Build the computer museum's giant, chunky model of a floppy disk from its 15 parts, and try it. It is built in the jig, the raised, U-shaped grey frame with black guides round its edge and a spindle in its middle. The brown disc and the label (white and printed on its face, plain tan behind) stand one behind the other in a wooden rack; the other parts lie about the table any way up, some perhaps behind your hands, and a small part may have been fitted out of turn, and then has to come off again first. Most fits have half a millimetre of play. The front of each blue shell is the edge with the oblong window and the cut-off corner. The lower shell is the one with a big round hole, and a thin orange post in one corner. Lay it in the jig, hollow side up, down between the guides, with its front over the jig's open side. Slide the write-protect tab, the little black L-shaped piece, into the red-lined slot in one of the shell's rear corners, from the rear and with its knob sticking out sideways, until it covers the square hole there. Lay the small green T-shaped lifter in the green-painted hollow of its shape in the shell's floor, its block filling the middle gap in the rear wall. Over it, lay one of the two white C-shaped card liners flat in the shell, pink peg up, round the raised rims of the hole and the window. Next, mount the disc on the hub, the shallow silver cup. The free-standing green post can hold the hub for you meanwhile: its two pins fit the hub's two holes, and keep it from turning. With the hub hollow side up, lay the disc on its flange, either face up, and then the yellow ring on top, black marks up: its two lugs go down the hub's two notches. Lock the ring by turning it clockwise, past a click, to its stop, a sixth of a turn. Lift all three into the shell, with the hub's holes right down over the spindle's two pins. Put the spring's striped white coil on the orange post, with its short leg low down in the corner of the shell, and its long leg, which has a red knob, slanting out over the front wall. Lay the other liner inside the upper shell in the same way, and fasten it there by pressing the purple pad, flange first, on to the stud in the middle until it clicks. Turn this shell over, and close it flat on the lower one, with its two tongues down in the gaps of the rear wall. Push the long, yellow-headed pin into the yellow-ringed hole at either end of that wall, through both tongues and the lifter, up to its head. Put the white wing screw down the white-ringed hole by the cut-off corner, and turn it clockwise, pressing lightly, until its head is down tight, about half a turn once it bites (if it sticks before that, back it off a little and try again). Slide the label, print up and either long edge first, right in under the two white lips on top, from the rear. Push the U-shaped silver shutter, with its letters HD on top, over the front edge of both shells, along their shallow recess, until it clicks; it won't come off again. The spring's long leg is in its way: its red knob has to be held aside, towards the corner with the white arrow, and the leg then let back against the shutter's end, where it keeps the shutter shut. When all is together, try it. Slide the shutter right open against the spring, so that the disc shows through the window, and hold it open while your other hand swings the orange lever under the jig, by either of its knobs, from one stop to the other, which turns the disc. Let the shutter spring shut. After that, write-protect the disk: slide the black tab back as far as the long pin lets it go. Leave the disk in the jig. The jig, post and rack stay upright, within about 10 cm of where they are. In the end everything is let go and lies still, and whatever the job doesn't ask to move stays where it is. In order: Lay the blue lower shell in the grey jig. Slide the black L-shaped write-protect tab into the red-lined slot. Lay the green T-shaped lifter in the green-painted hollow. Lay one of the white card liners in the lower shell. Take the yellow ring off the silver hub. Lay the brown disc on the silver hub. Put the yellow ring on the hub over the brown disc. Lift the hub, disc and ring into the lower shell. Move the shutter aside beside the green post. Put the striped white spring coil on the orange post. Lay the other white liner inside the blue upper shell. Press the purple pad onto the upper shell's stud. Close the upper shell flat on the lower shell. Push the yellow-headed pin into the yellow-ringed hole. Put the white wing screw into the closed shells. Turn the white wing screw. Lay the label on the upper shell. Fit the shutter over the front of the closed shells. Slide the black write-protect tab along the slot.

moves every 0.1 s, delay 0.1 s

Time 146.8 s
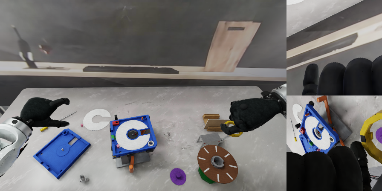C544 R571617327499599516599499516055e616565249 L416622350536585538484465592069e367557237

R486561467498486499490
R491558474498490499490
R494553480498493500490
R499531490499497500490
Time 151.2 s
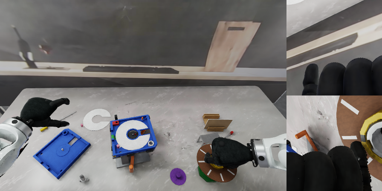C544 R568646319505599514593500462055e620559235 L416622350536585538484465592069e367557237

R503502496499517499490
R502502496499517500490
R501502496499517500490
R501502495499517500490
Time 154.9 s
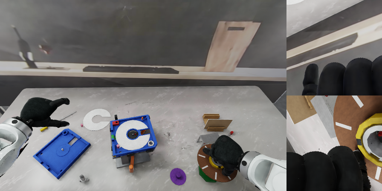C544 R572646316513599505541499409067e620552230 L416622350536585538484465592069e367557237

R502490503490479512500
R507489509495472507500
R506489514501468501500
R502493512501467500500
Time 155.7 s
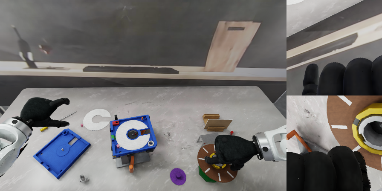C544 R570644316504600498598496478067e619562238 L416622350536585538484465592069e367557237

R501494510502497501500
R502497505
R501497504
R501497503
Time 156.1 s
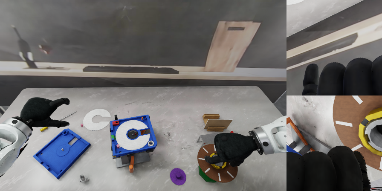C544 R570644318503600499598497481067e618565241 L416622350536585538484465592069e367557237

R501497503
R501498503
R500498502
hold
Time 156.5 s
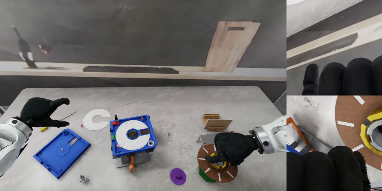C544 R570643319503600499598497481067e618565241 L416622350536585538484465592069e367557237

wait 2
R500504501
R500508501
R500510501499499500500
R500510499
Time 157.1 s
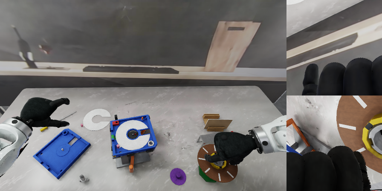C544 R570645320503600500598497481067e618566241 L416622350536585538484465592069e367557237

R500506500
R500503498500500500495
R499502496500500500495
R498503493499500500492
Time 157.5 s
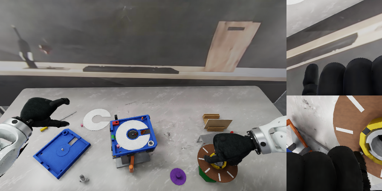C544 R570646319503600500598497481065e618567242 L416622350536585538484465592069e367557237

R497503493499500500494
R498502495500500500485
R499501497500500500488
R500501498499500500492
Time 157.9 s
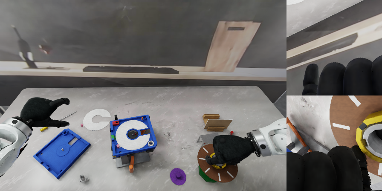C544 R569646318503600500598497482055e618566241 L416622350536585538484465592069e367557237

R500501498499500500492
R500502498499500500492
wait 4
R500497499
R500493500
R500486501
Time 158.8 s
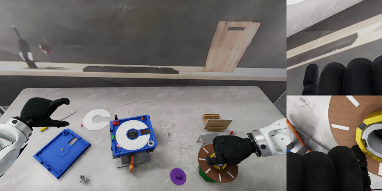C544 R570646317504600499598496481054e618566241 L416622350536585538484465592069e367557237

R499481502
R500486504
R500493503
R499496502
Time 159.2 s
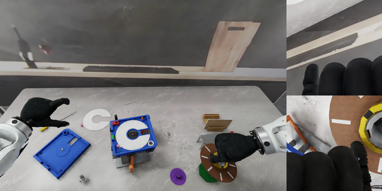C544 R569642317504600498598496482043e618564240 L416622350536585538484465592069e367557237

R500500500500500500500
hold
hold
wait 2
R499500503501495501525
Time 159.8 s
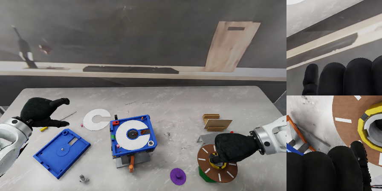C544 R569642317504600498598496482043e618565241 L416622350536585538484465592069e367557237

R499502505502490502525
R499502509502489503513
R500502509502490503500
R500503507502495502500
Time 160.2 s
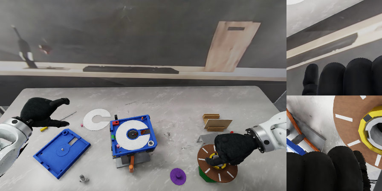C544 R569644318500600500600500497066e617568244 L416622350536585538484465592069e367557237

R501505504
R501507501
R500508500
R500505500
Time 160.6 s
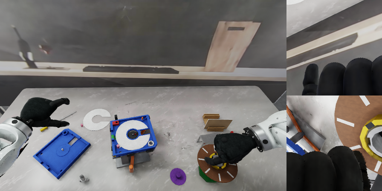C544 R569646319500600501600500498066e616570246 L416622350536585538484465592069e367557237

R500503498500500500493
R500502496500500500493
R499502495500500500489
R498502494500500500493
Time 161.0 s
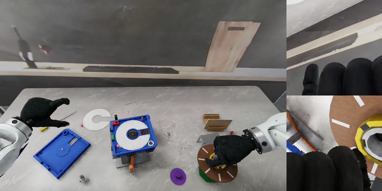C544 R569647318500600501600500498059e616570246 L416622350536585538484465592069e367557237

R499501496500500500484
R500501498500500500486
R500501499500500500486
R500501499500500500487
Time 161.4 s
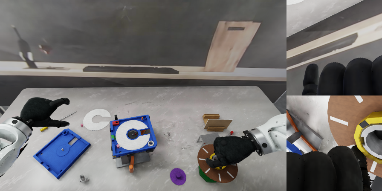C544 R569647318499600501600501498055e616570245 L416622350536585538484465592069e367557237

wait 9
R500497499
R500494500
R500495500
R499496501
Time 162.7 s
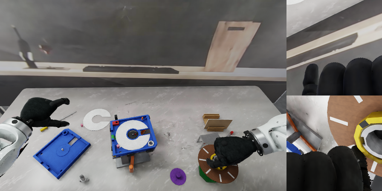C544 R569647317500600501600500497055e616569245 L416622350536585538484465592069e367557237

R499497501
R499497501
R499497501
R499498501
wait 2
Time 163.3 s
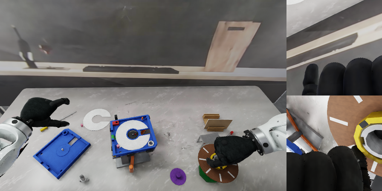C544 R569646317500600501600500498055e617569245 L416622350536585538484465592069e367557237

hold
R499494501
R499490502
R500483502
R501477502
R478471510501510499490
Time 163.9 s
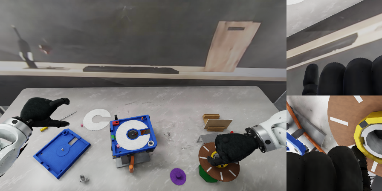C544 R568640317499600500600501498055e617567244 L416622350536585538484465592069e367557237

R454468519500521500490
R438472518500523500490
R436477519500525499490
R431483520500526500490
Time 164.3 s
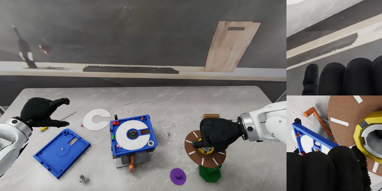C544 R549629326500600500593500464055e617568244 L416622350536585538484465592069e367557237

R427486522500527500490
R448491513500518500490e485528521
R445495514500520500490e475537528
R437498521500525500490
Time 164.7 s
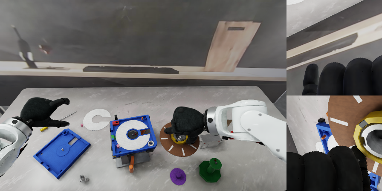C544 R528626334501600500577499436055e608580254 L416622350536585538484465592069e367557237

R427504520499526502490
R428509521499526502490
R432519521499526501490
R433525520499527501490
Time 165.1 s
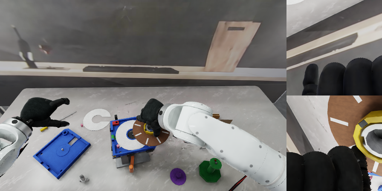C544 R500629344499600500547501412055e587596268 L416622350536585538484465592069e367557237

R456531512499518500490
R477533505498508500490
R496523503499504499490
R499510500e495506496
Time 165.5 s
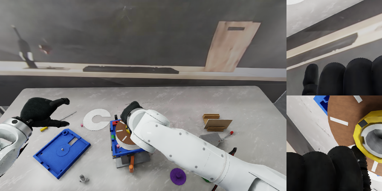C544 R488639347498600499532500405055e570603274 L416622350536585538484465592069e367557237

R501502500
hold
hold
hold
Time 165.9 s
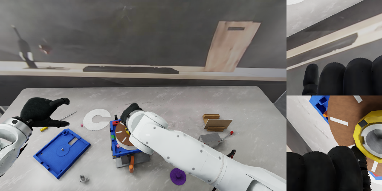C544 R488640347498600500531500405055e569604273 L416622350536585538484465592069e367557237

R501506500
R501510499
R501510499
R501509499
R501508500
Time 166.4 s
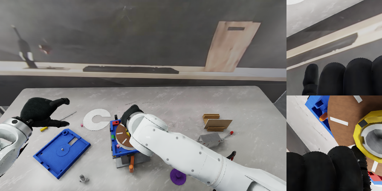C544 R488643347498600500531500405055e569605272 L416622350536585538484465592069e367557237

R501507499
R501507500
R501508500
R501506500
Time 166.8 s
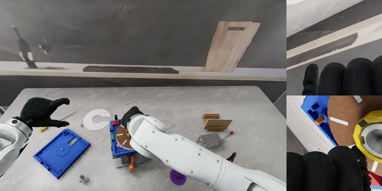C544 R488645347498600500531500405055e569606272 L416622350536585538484465592069e367557237

R501503499
hold
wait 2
R501503500500503499490
R501504500500506499490
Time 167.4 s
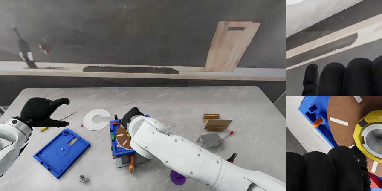C544 R488646347499600500530500405055e568606271 L416622350536585538484465592069e367557237

R501504499499510499490
R501502498499512500490
R501502498500513500490
R501502498500514500490
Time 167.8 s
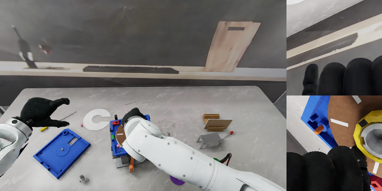C544 R488646347499600500514501401055e564607271 L416622350536585538484465592069e367557237

R501502499499508500490
R501502499499503499488
R502502500499501499489
R502502500499500500489
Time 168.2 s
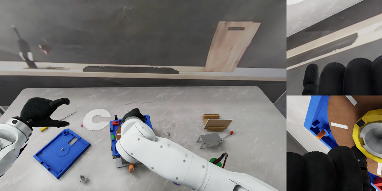C544 R488646347499600500507501400053e561608271 L416622350536585538484465592069e367557237

R502502500
R502502500
R502501499
R502501500
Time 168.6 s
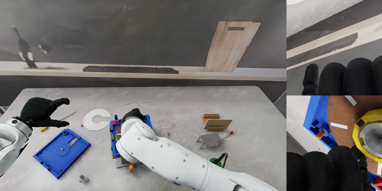C544 R488646347498600500508500400053e561608271 L416622350536585538484465592069e367557237

R502501500500501499514
hold
R501501500500500500496
R498500499500499501490
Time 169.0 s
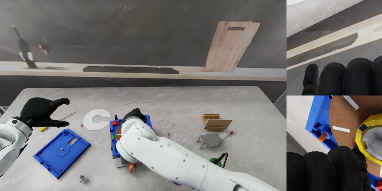C544 R489647347499600500507500400058e561608271 L416622350536585538484465592069e367557237

R499500499500500500495
hold
hold
hold
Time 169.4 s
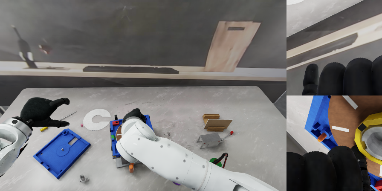C544 R489647347499600500507500400055e561608271 L416622350536585538484465592069e367557237

R502499500500500500516
R505499499500500500516
R506499499500500500508
R505499499
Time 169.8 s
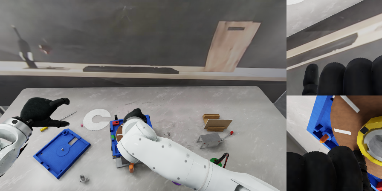C544 R490646346499600500507500400066e562608271 L416622350536585538484465592069e367557237

R503489500
R501479500
R498471502
R498470503
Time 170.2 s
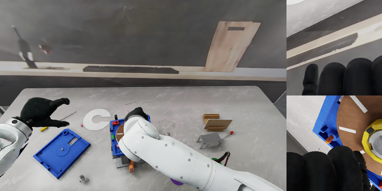C544 R491642346500600499506499400066e563607272 L416622350536585538484465592069e367557237

R498480503
R498490502
R499497501
R498497501
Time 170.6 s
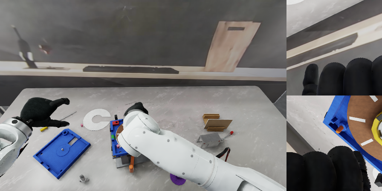C544 R491637346500600499507500400066e563606274 L416622350536585538484465592069e367557237

R498497501
R499497501
R499497501
R499498500
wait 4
R528502501500499498488
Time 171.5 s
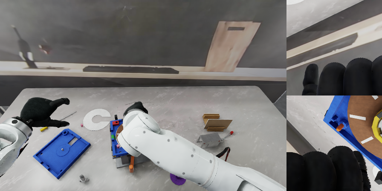C544 R491636346499600500507500400066e567605273 L416622350536585538484465592069e367557237

R555504501500498496488
R572503502500499495494
R569500501500498495500
R569499501500498495500
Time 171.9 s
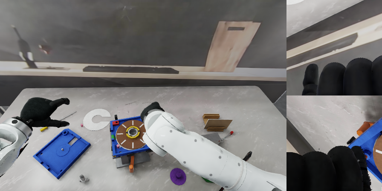C544 R515637347505600500510499401056e582602267 L416622350536585538484465592069e367557237

R569499501500498495500
R570501501500499495500
R570503501500499495500e537479469
R570508500499499495500e533479469
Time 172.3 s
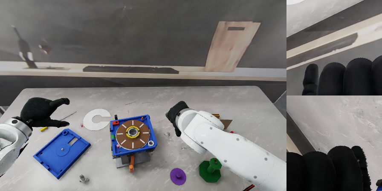C544 R542637348512599500514499401056e600593256 L416622350536585538484465592069e367557237

R569512500499499495500
R570520500499499495500
R568526500499499494500
R554535498499500495500
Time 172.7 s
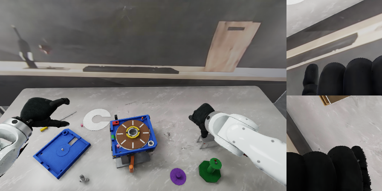C544 R565642348517599501517498401056e609586247 L416622350536585538484465592069e367557237

R539542498499500497500
R520530497
R509513497
hold
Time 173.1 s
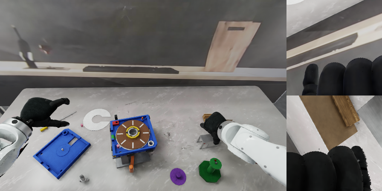C544 R578653348521598500517497402056e611584244 L416622350536585538484465592069e367557237

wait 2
R500510500
R499517500
R499518498499501499500
R500514498
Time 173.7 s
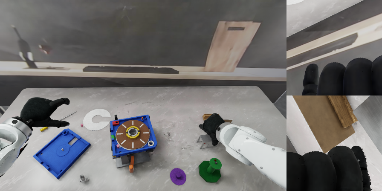C544 R578657348521598501517497401056e610586244 L416622350536585538484465592069e367557237

R501512499
R501511499
R501510499
R501508499
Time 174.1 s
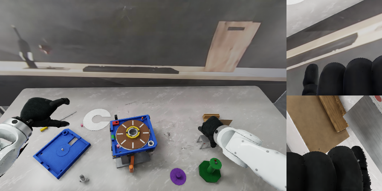C544 R578661348521598500516497401056e608588245 L416622350536585538484465592069e367557237

R499506498499500500493
R497504499500500500493
R496504499500500500490
R497505498499501500493
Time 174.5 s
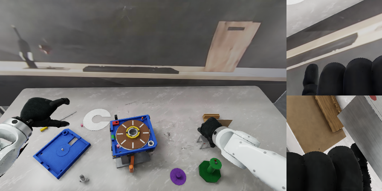C544 R576663348521598500517497401044e608589245 L416622350536585538484465592069e367557237

R499504498499501500485
R500502499500500500488
R501501500500500500494
R501501499500500500494
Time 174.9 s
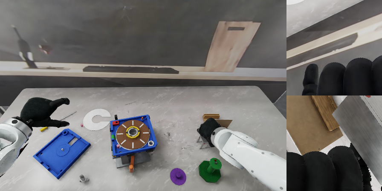C544 R576663348521598500516497401037e607589245 L416622350536585538484465592069e367557237

R501501499500500499494
R501501499500500499504
hold
hold
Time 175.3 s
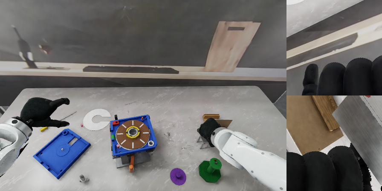C544 R576664348521598500516497401037e608588245 L416622350536585538484465592069e367557237

hold
R500489499499500500490
R500478500
R503462497501492501490
R505454492502485501490
R514452479502474500490
